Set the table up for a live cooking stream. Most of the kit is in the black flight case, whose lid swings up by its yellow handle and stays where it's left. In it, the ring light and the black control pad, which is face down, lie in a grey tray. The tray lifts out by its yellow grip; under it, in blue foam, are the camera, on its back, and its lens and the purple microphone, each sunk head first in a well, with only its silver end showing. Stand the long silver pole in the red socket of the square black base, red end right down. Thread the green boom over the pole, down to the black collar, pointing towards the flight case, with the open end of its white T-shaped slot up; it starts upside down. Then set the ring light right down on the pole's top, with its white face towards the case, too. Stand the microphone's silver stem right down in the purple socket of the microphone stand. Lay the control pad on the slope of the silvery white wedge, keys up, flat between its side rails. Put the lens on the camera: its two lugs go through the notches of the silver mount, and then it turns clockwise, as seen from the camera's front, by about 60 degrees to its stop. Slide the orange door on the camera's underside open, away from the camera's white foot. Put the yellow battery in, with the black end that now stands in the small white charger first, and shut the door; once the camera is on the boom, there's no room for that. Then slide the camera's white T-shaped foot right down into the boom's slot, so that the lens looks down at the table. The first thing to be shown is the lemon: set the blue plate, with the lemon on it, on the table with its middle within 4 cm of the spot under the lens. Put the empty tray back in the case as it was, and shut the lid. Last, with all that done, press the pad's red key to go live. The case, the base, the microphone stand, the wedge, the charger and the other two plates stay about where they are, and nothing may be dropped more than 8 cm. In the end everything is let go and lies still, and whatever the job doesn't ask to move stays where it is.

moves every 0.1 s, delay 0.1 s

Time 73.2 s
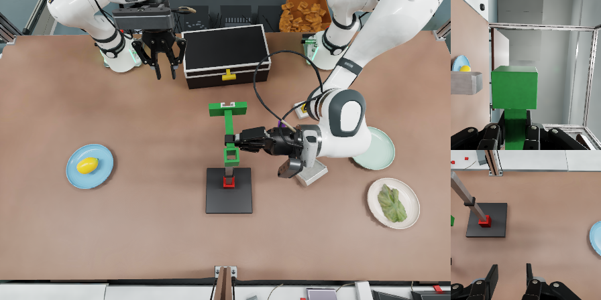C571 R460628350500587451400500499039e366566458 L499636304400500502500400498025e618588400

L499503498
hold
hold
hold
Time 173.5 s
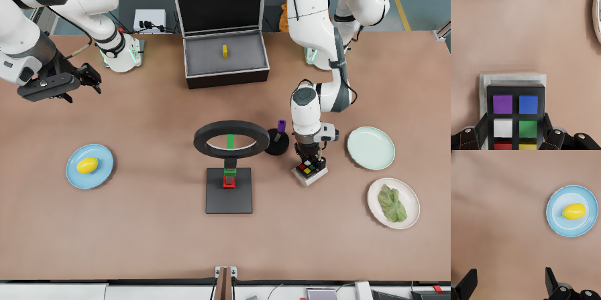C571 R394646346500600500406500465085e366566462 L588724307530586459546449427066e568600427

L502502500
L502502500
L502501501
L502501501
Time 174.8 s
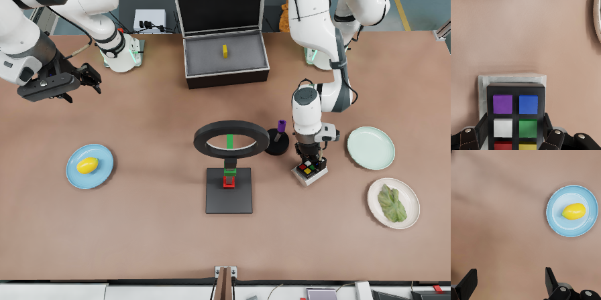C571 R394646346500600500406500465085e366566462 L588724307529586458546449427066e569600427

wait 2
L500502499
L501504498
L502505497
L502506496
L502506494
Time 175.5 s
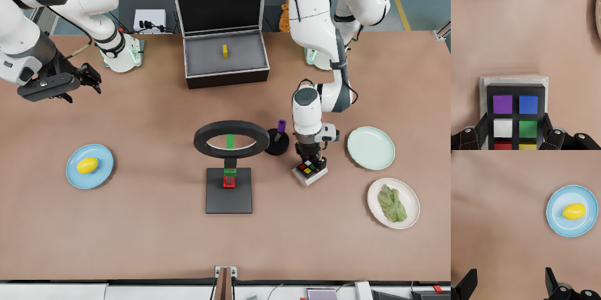C571 R394646346500600500406500465085e366566462 L589725307529586459546450427066e569600426

L501506493
L501505494
L501504494
L501504494
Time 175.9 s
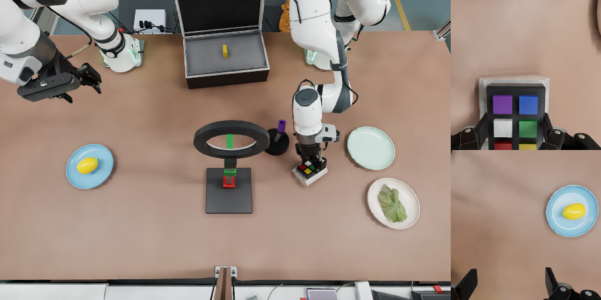C571 R394646346500600500406500465085e366566462 L589726307529586459546450427066e570600425

L501504494
L501504494
L501504494
L501504494
L501503495
L501503496
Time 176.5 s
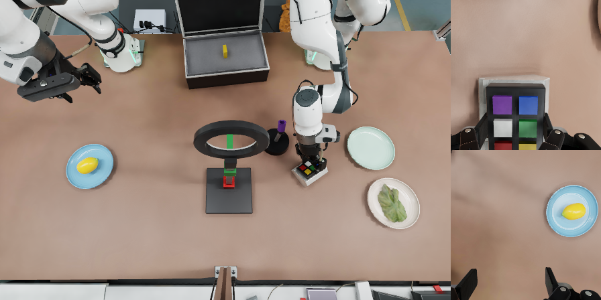C571 R394646346500600500406500465085e366566462 L589726307528587459546450427066e570600425

L501503496
L501503496
L501503497
L501503497
L501503497
L501503497
L501503497
L501503497
L501503497
L501503497
L499497500
L497492503
L495486505
L494481508
L495481509
L496485510
L498490511
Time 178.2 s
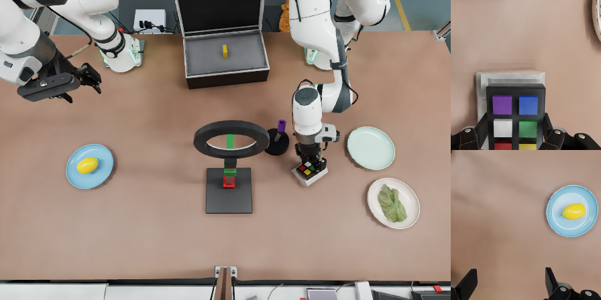C571 R394646346500600500406500465085e366566462 L587723306528586457545449427066e569600426

L500492512
L501493511
L501493511
L500493510
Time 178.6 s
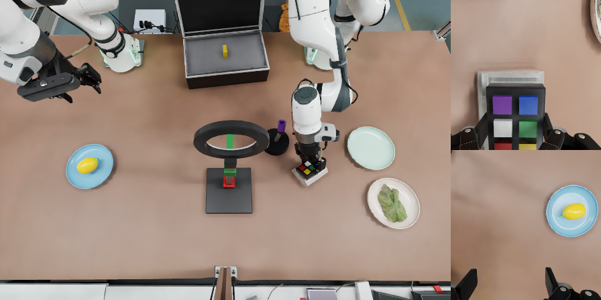C571 R394646346500600500406500465085e366566462 L588722306529586457545449427066e569599428

L500495509
L499497506
L500499503
hold
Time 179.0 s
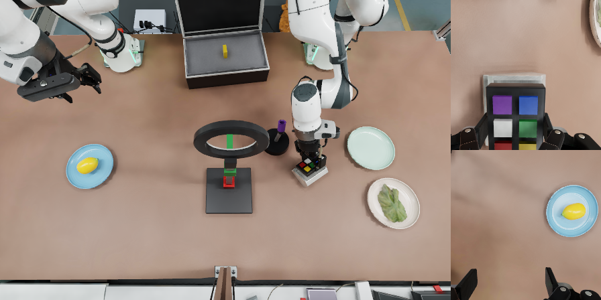C571 R394646346500600500406500465085e366566462 L587721309529586458545449427066e569598430

hold
L500500498
L500500498
L500500498
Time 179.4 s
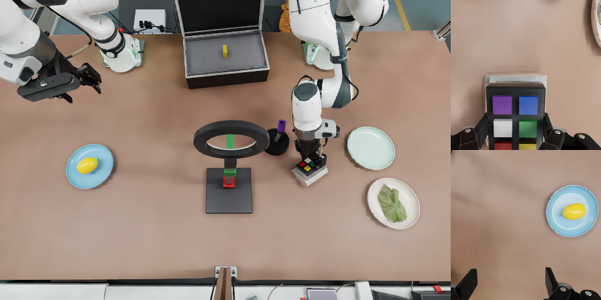C571 R394646346500600500406500465085e366566462 L587721309529586459546449427066e569598430

L500500498
L500500498
L500500498
L500500498
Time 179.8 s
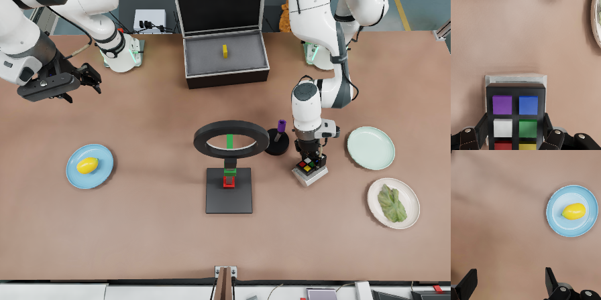C571 R394646346500600500406500465085e366566462 L587721309529586459546449427066e569598430

L500500498
L501503496
L501506495499501501490
L501508493
L500510492498502502490
L499510491498503503490
L498508492498503502490
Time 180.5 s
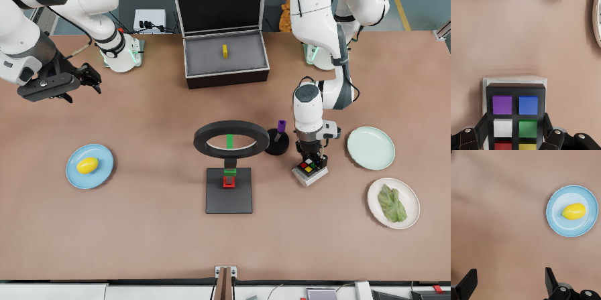C571 R394646346500600500406500465085e366566462 L589723308529586458547449428066e570598428

L497506494499503502490
L496503495499503501490
L495501496499503501490
L495501497499503501490
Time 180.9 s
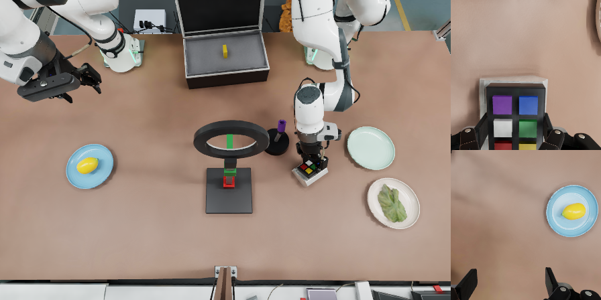C571 R394646346500600500406500465085e366566462 L589724307528586457547449428066e571599426

L495501497499503500490
L497501498
L499501499
hold
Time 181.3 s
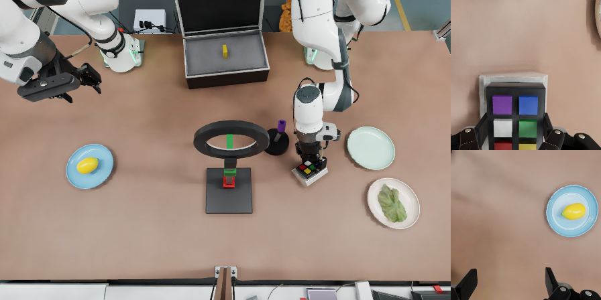C571 R394646346500600500406500465085e366566462 L588724307526586456546449427066e571599426

hold
hold
hold
hold
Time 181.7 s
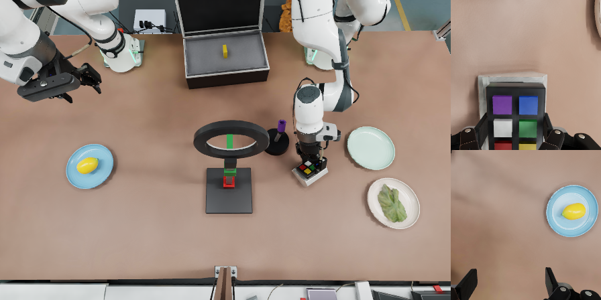C571 R394646346500600500406500465085e366566462 L588724307526586456545449427066e571599426

hold
L500502499
L501504498
L502506497
L503507495
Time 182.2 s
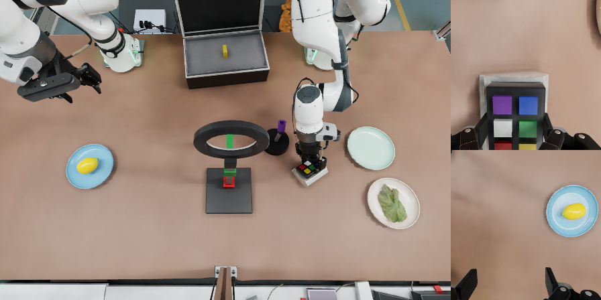C571 R394646346500600500406500465085e366566462 L588725307526586456546449427066e571599425

L504507494
L504507494
L503506495
L502505496
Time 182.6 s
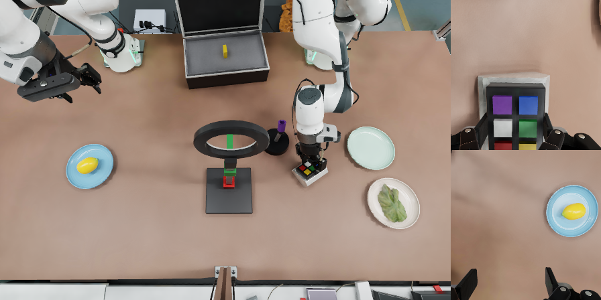C571 R394646346500600500406500465085e366566462 L588726306525586456546450427066e571599424

L502504496
L502504497
L503504497
L502503497
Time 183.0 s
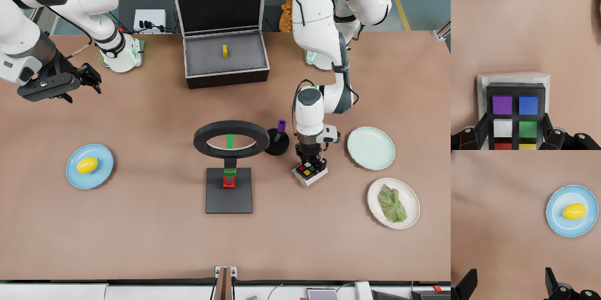C571 R394646346500600500406500465085e366566462 L588727306525586456546450427066e571599423

L502503498
L502503498
L502503498
L502503498
L502503498
L502503498
L502503498
L502503498
L502503498
L501497501
L499491503
L497485506
L495480509
L496483511
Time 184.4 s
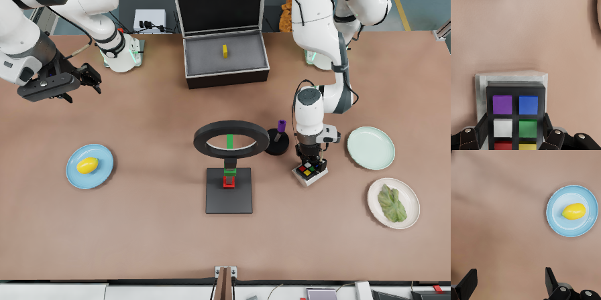C571 R394646346500600500406500465085e366566462 L588725305525586455545448427066e571600424

L498489513
L501494514502498500490
L503496514503498501490
L504496513503498501490
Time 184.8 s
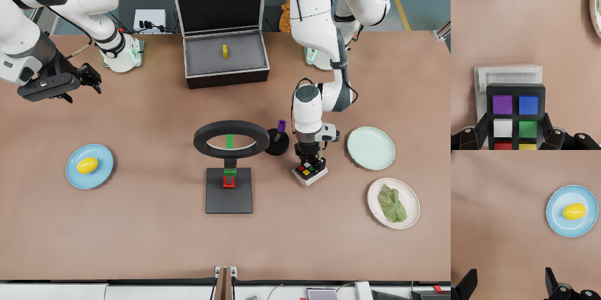C571 R394646346500600500406500465085e366566462 L587723305526585454544447427066e570599427

L502496512502498501490
L499496510
L497497508
L497498505
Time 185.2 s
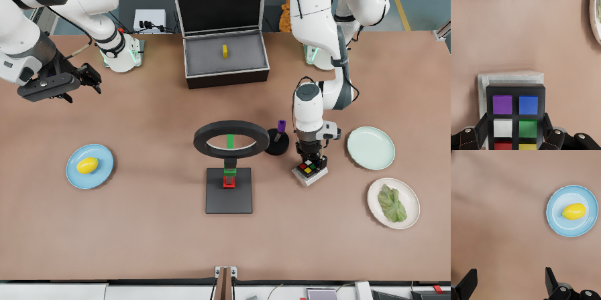C571 R394646346500600500406500465085e366566462 L588722308527586456545448427066e570598428

L499499501
hold
L501500498
L501501497
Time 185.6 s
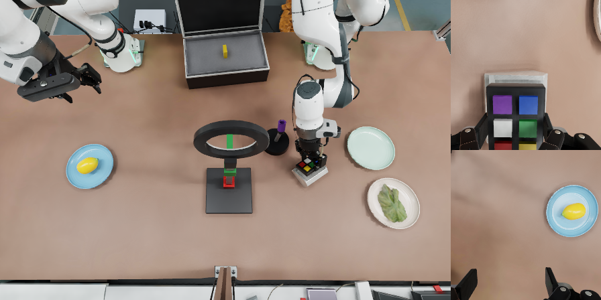C571 R394646346500600500406500465085e366566462 L587721309526586456546449427066e571597429

L501501497
L501501497
L501501497
L501501497
L500501497
L499501498
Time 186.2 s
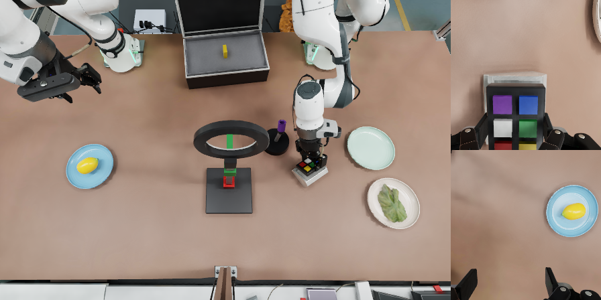C571 R394646346500600500406500465085e366566462 L588721309526586456546449427066e571597428

L498500498
L498500498
L498500498
L499503497
L500506496
L502508495
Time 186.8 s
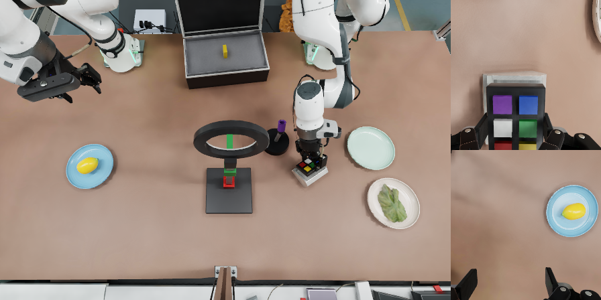C571 R394646346500600500406500465085e366566462 L587722308526586457546449427066e571597428

L504508493
L504506493
L503504494
L502502495
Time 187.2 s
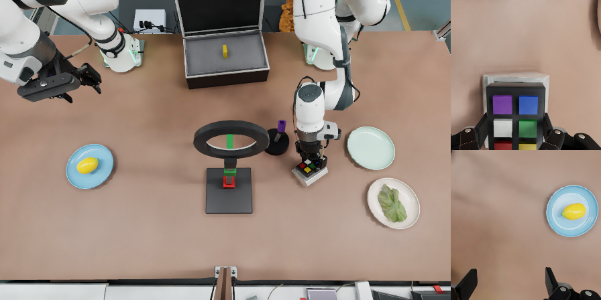C571 R394646346500600500406500465085e366566462 L588723308525587458547451427066e572597426

L501502496
L501501496
L501501496
L501501496
L502502497
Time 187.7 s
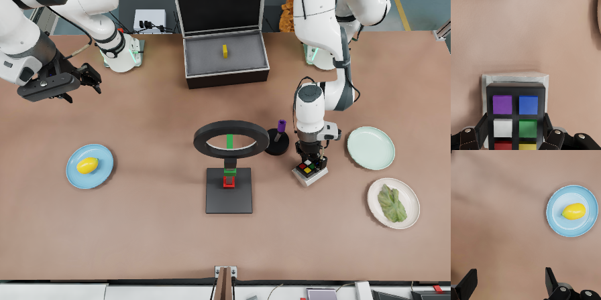C571 R394646346500600500406500465085e366566462 L588724307525587457547450427066e571597426

L501501498
hold
hold
hold
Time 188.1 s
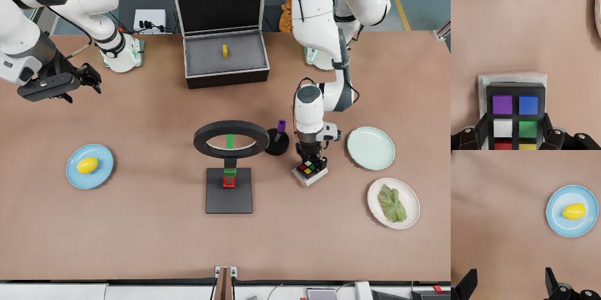C571 R394646346500600500406500465085e366566462 L588724307526586456546449427066e571599426

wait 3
L501501500
L501503499
L502505498
L502506497
L503508496
L503509495
L502507496
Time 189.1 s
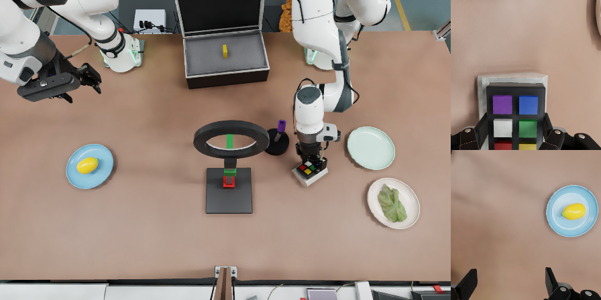C571 R394646346500600500406500465085e366566462 L589725306526586456546449427066e571599425

L501505497
L501504498
L501503498
L501503498
L501503498
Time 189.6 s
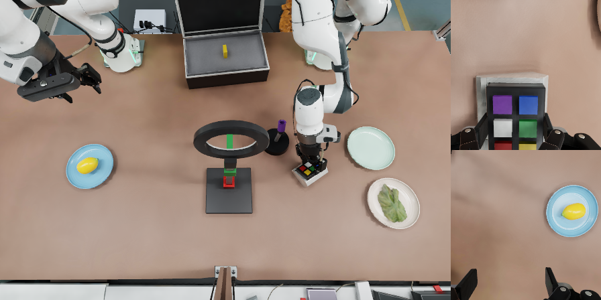C571 R394646346500600500406500465085e366566462 L589726306526586456546449427066e571600424

L501502499
hold
hold
hold
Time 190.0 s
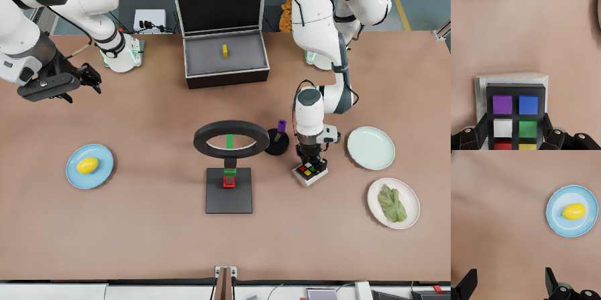C571 R394646346500600500406500465085e366566462 L589726306526586456546449427066e571600423

hold
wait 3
L500501499500499500518
L501501499500499500518
L501501499500500500518
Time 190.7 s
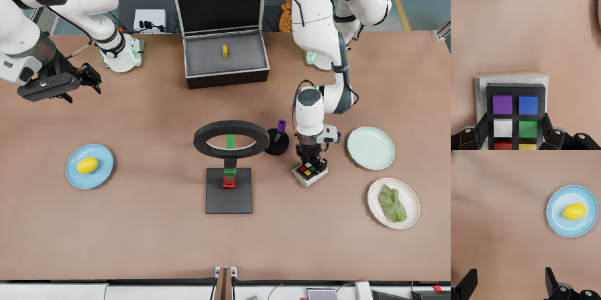C571 R394646346500600500406500465085e366566462 L589726305526586456546449427068e571600423

L500501500500500500513
hold
L497498503
L497497503
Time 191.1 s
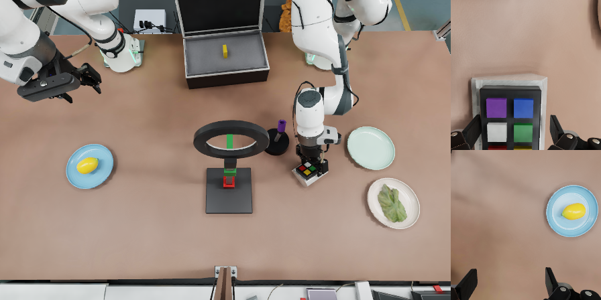C571 R394646346500600500406500465085e366566462 L590727305526586456546449427084e570601422

L498497503
L498498503
L498498503
L498498503
L498498503
L499498503
L500498503
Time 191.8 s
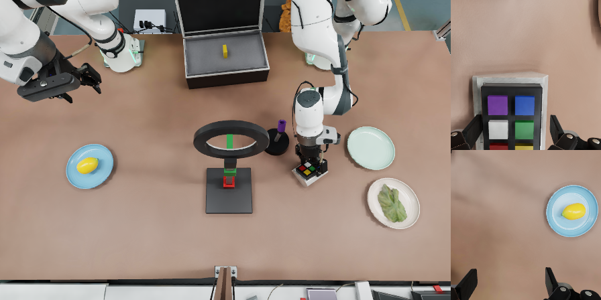C571 R394646346500600500406500465085e366566462 L589727305526586456545449427084e570601423

L501498503
L502498503
L502499503
L503500503
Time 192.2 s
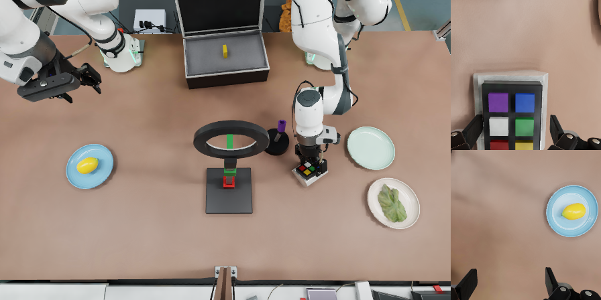C571 R394646346500600500406500465085e366566462 L588727305526586456546449427084e571600423

L502500503
L501500502
hold
hold
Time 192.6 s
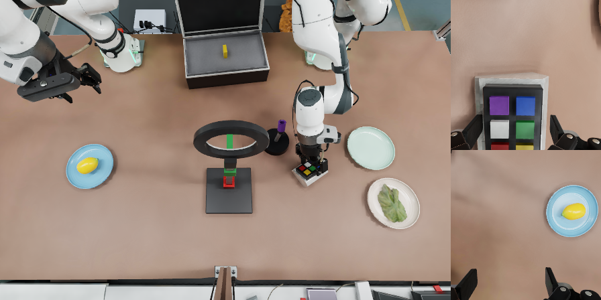C571 R394646346500600500406500465085e366566462 L589727305526586456546449427084e571600423

hold
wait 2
L494480510
L487459520
L478447526503506498500
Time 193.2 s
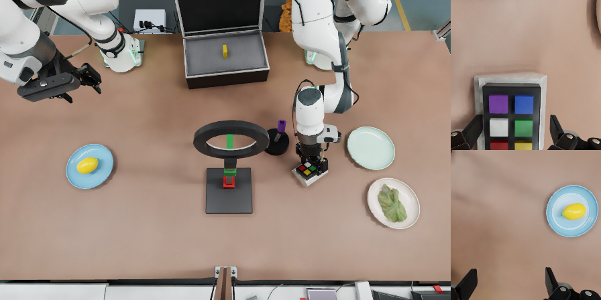C571 R394646346500600500406500465085e366566462 L589723306526585455545448428084e571598427

L471445529505511496500
L469450526508517494500
L470455520509521492500
L471457514509524491500
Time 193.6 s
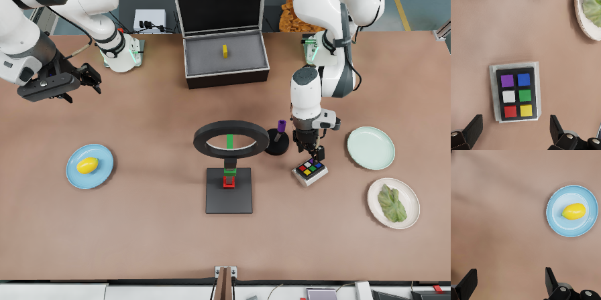C571 R394646346500600500406500465085e366566462 L579707314525586456533450420084e574589440

L470456510509525491500
L469455509509526491500
L466452507509527491500
L464450506509527491500
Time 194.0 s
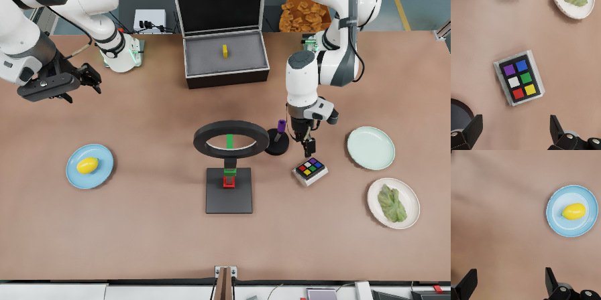C571 R394646346500600500406500465085e366566462 L572697318524588458511455411084e580583446

L463448504509527491500
L463447504508526491500
L463446503508526491500
L463447503507527491500
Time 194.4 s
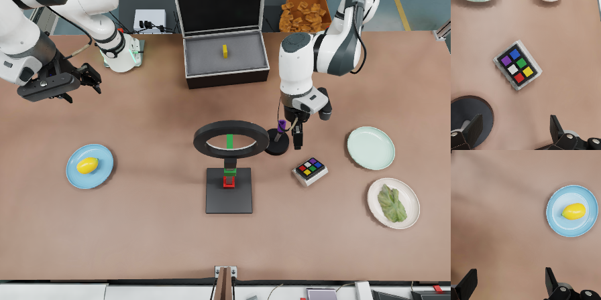C571 R394646346500600500406500465085e366566462 L562684323522590463480467408084e588577449

L463448504507527491500
L464450505506527492500
L465451505506527492500
L466452506505527492500
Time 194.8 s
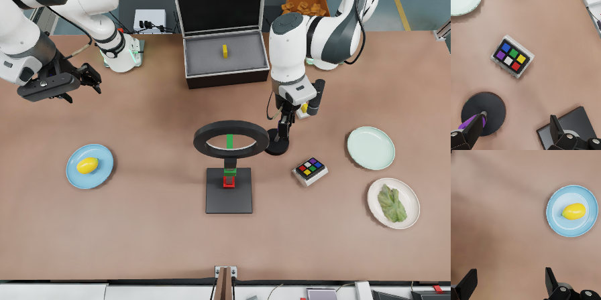C571 R394646346500600500406500465085e366566462 L552673327520592466453478414084e595573449

L466453507505527492500
L465456508505527492500
L465457510505527493500
L466459510504527493500
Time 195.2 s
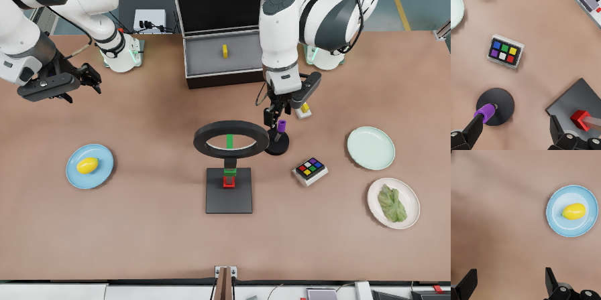C571 R394646346500600500406500465085e366566462 L545666331519593468433488426084e599572448

L467461511504527493500
L468464512504527493500
L468465513504527493500
L469468514503527493500
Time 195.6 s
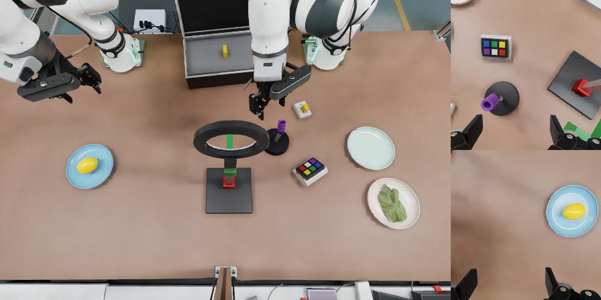C571 R394646346500600500406500465085e366566462 L536659338516594471414500450084e601571447

L470469514503527493500
L472472514503527493500
L473474514503527493500
L473475515503526494500
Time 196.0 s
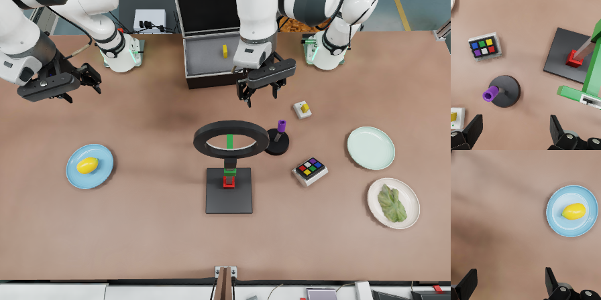C571 R394646346500600500406500465085e366566462 L529656345515595473404508472084e602570447

L473477515503526494500
L473478516503526494500
L473479517503527495500
L480482510502519497500
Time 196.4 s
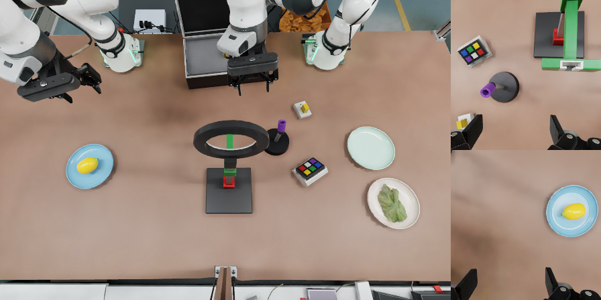C571 R394646346500600500406500465085e366566462 L521653353515596475401516503084e602570448

L481483510502517497500
L483484509502516497500
L482484509502516498500
L484485506501511499500
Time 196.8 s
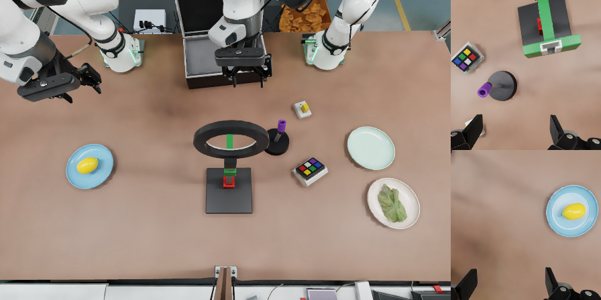C571 R394646346500600500406500465085e366566462 L519652356514596476404519519084e602570448

L486486505501510500500
L487487504501509500500
L487487505501509500500
L487487505501509499500
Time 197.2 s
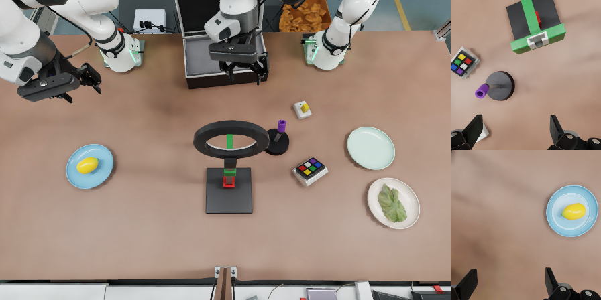C571 R394646346500600500406500465085e366566462 L516651359513596476407520529084e602570448

L486487505501508499500
L486487505500508499500
L487488502500506500500e497501498
L489488500499504500500
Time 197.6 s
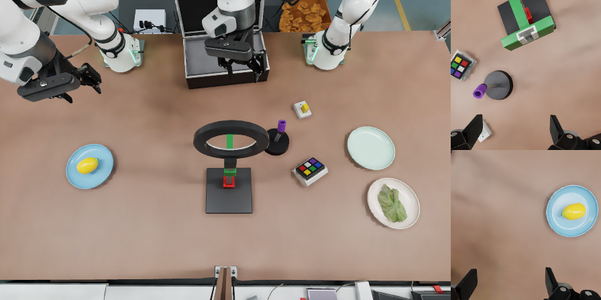C571 R394646346500600500406500465085e366566462 L515651362513597477410521537084e602570448

L491488497
L493488495
L494487495
L494488495
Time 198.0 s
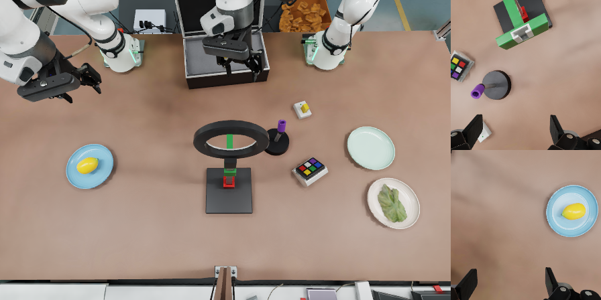C571 R394646346500600500406500465085e366566462 L514651363513597478410521539084e602570448

L495489496
L497493496
L499497497
L501500497
